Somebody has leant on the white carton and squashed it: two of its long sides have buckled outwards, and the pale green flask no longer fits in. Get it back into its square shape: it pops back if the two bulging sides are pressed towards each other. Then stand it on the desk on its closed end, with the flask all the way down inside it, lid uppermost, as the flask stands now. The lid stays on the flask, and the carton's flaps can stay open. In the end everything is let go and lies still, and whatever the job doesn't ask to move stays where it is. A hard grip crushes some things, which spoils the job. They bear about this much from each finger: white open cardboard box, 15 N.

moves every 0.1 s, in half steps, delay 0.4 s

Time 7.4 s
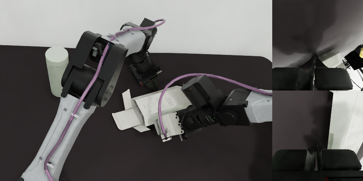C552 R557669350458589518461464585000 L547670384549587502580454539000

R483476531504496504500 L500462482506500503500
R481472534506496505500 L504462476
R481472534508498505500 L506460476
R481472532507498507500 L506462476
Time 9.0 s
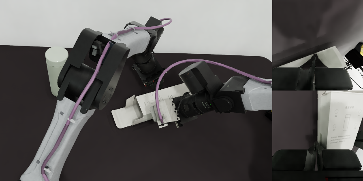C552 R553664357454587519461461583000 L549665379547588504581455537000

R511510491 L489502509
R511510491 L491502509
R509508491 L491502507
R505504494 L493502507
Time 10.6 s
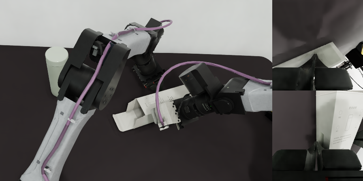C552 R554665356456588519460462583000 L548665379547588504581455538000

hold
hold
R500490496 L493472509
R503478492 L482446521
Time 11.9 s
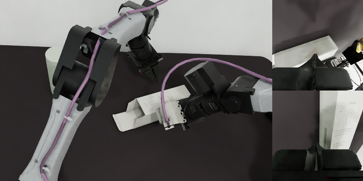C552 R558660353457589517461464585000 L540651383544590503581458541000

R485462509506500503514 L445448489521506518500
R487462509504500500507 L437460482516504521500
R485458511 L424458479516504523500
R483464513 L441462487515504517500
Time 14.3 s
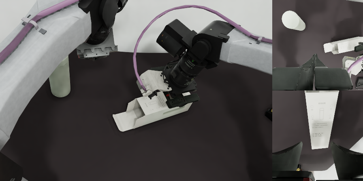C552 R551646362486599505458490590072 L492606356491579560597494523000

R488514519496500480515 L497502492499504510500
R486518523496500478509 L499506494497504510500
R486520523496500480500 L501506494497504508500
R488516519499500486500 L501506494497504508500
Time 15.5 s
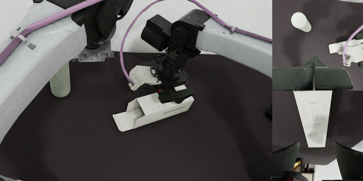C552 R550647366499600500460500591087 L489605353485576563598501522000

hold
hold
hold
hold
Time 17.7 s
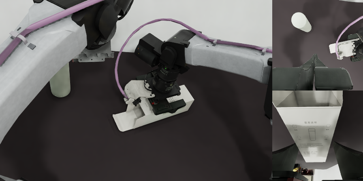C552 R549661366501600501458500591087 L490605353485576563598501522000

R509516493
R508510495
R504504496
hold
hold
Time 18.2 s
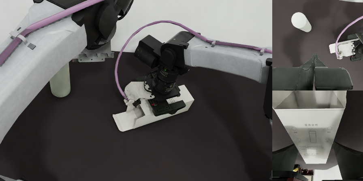C552 R550663366502600500458501591087 L490605353485576563598501522000

hold
hold
R500498500500498502495
R500498500500498502495
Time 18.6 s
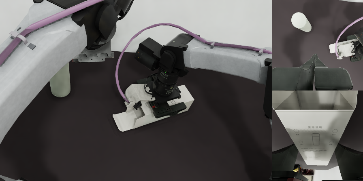C552 R551664365503600500458502591087 L490605353485576563598501522000

R500496500500498500495
R498494502500500502495
R498494502502500502495
R498496502502500502495
R498496502500500502495
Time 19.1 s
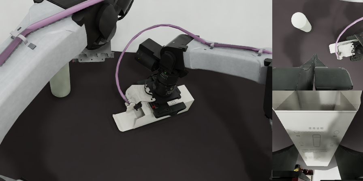C552 R551664365503600499457502590082 L490605353485576563598501522000

R498496500500500502495
R498496500500500502495
R498496500500500500495
R498496500500500500495
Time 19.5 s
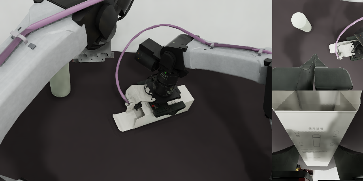C552 R551664365503600500457502590075 L490605353485576563598501522000

R498496502500500502495
R498496502502500502495
R498496500500500500495
R500496500
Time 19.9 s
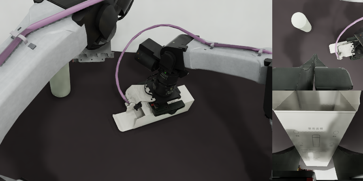C552 R551664365503600499457502590068 L490605353485576563598501522000

R498496502
R496496502502500502508
R496496502
R498496502
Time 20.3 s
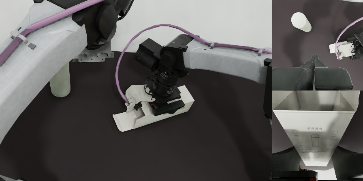C552 R551664365503600499457502590066 L490605353485576563598501522000

R500496500
R498496502
R498496500
R498496500
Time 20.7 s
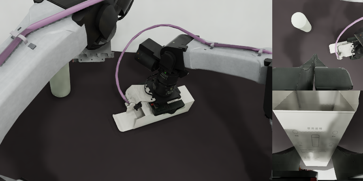C552 R551664365503600500457502590066 L490605353485576563598501522000

R500496500
hold
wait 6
R500480500502504504500
R498456500503508508500
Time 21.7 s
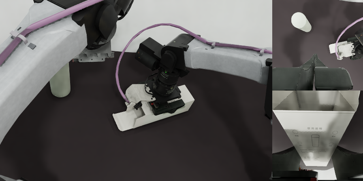C552 R551664365502600500457501590066 L490605353485576563598501522000

R494446499507516517500
R488448499510522523500
R488460495512530527500
R491476491510534529500
R493486485508538527500
R491488483506538529500
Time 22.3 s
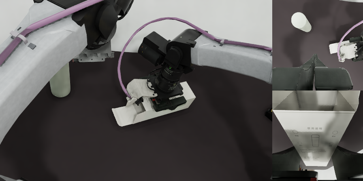C552 R548655366493600505461492592066 L490605353485576563598501522000

R489488483508538529500
R487488483507538531500
R489488485507538531500
R491490487506540529500
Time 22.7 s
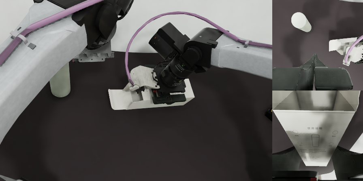C552 R545650367476595518478477595066 L490605353485576563598501522000

R493494489506542527500
R491496491508542527500
R493502493510542529500
R494504495510542529500
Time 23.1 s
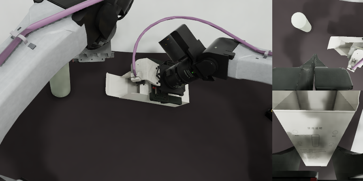C552 R541645365460587529498467594066 L490605353485576563598501522000

R500508496508544527500
R500510498508544527500
R500512500510544529500
R500512502510544529500
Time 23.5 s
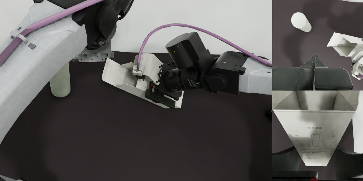C552 R536642364449574543520462590066 L490605353485576563598501522000

R502514502510546529500
R502516502510546529500
R504518502509546531500
R506520505509546531500
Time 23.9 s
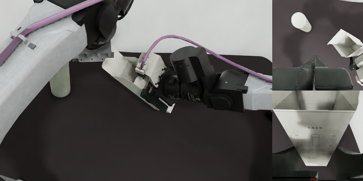C552 R532641363444560556541461582066 L490605353485576563598501522000

R505526507510546529500
R505534507510546527500
R507548507508546523500
R510554505506548521500
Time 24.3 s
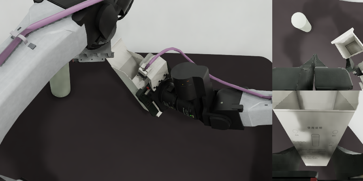C552 R529638362443543570562466571066 L490605353485576563598501522000

R511552507508548523500
R511548507508548525500
R517554508508546521500
R520556506506542519500
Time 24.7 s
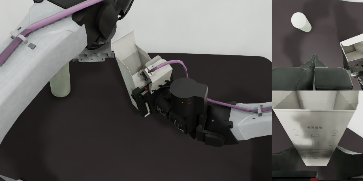C552 R525637361448525582579476557066 L490605353485576563598501522000

R520554506505536512500
R520554506505534510500
R516550505507534515500
R512550503505532512500
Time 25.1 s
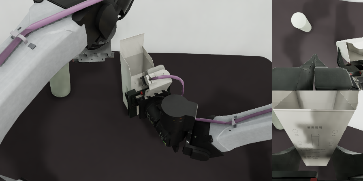C552 R522638361460510591591489541066 L490605353485576563598501522000

R512544505502524502500
R510532505500518498500
R507522507500512496500
R506524505500510496500
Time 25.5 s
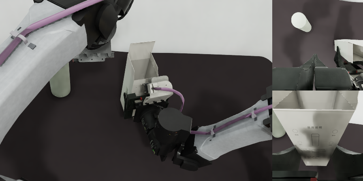C552 R523642361471501596596499529066 L490605353485576563598501522000

R504526504499508494500
R502528504499506494500
R502524502499504494500
R502514500
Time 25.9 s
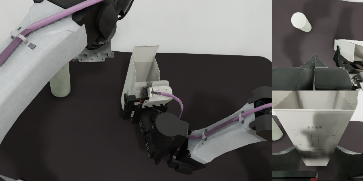C552 R524642361476500597597501524066 L490605353485576563598501522000

R500506500
hold
hold
hold
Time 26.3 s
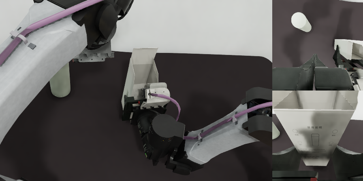C552 R524645361478501598598498522066 L490605353485576563598501522000

hold
hold
R500506500 L528502504498500500500
R500512500 L558506507496500500500
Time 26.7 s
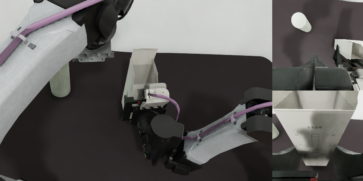C552 R524645361479501598598498521066 L490605353485576563598501522000

R500514500 L569508510
R500512500 L569510512496494500500
R500510500 L569506514498492500500
R500508500 L565502516500492498500
R500508500 L567506516500492500500
R500506500 L567506514500492500500
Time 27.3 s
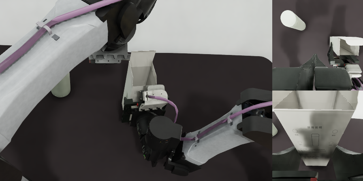C552 R524648361479502598598497521066 L501606354488579560598502517000

L565506516502492500500
L557516517500492500500
L548524522498492500500
L534534527494492499500
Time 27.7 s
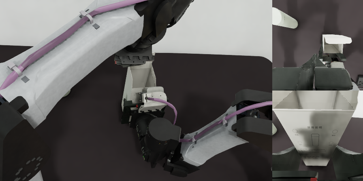C552 R524650361479502598598497521066 L514607355489581558599502517000

L521542530492494499500
L507534533494496499500
L500522540
L492510549
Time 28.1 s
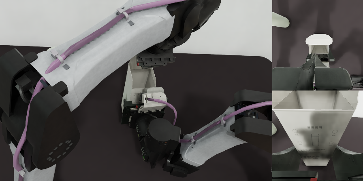C552 R524650361479502598598498521066 L524611358488582556598502519000

L485506555
L483506555
L483508557
L483508557
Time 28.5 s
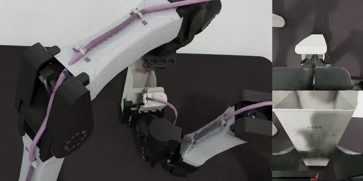C552 R524649361479501598598498521066 L526615363488584553598502520000

L485510557
L489508539
L492506523
L496508498
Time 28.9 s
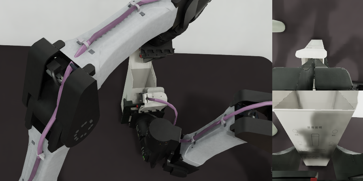C552 R524649361479501598598498521066 L524615370488584553598501521000

L500512478
L501518464
L498510456
L500494460506498499500
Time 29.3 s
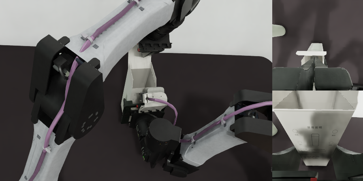C552 R524649361479501598598498521066 L524616374488584553598501520000

L494484473508496497500
L490486479506496499500
L489490483506496499500
L490494479506496501500
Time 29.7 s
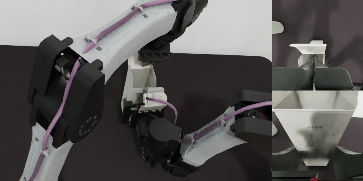C552 R524649361479501598598498521066 L525621369488585551598503518000

L492494477506496501500
L492492479506496501500
L490492481506496499500
L487490487508496499500
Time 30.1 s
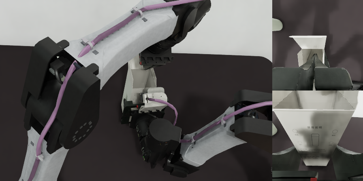C552 R524649361479502598598498521066 L526621366488585551598503519000

L487488491508496501500
L487488493506496501500
L486490495506496501500
L486490495506496501500
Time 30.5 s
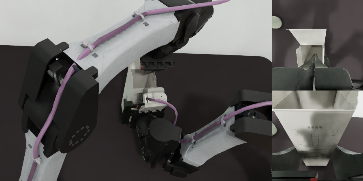C552 R524650361479502598598498521066 L526622364488585551598502519000

L486490495506496501500
L488490497
L494492497
hold
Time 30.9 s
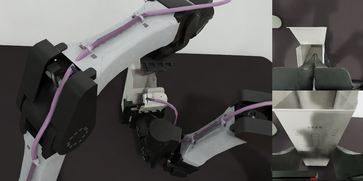C552 R524650361479502598598498521066 L526621363488585551598502519000

hold
hold
hold
hold
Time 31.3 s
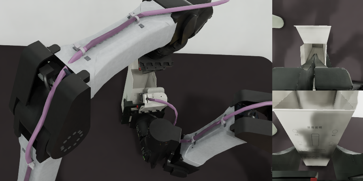C552 R524650361479502598598498521066 L525620363487584553598502521000

hold
L500506500498502500522
L498512500498502500522
L498510500498502500540
L496504498498500500540
L498498500500500500540
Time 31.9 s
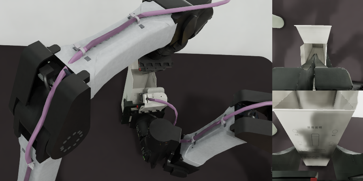C552 R524650361479502598598498521066 L525620363487584553598502521005

L498496500500500500535
L498496500500502500522
L498498500500502500509
hold
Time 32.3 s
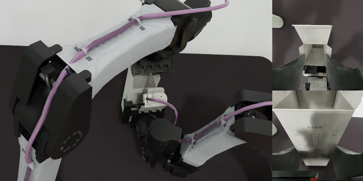C552 R524650361479502598598498521066 L525622363487584553598502521065

hold
hold
hold
hold
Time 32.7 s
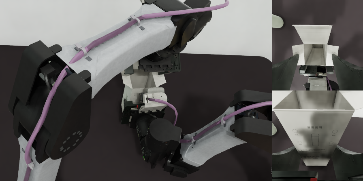C552 R524650361479502598598498521066 L525621363487584553598502521086

hold
hold
R500502500 L500472500
R500504500 L498444500
